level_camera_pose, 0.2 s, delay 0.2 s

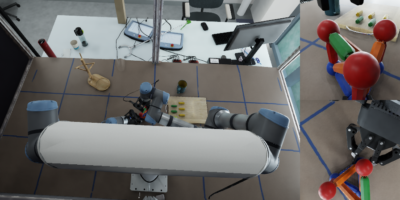R -22 1335 587, 0 100 1, -80 0 59, 35. L -63 1468 545, 68 64 36, 46 0 -89, 34. Camera 1489, 1 90 44, 100 -1 0
R494834397500600501420500559035 L484867386568564536546500411034

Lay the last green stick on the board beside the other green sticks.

R490844395500600501416500554035 L484868386568564536546500411000
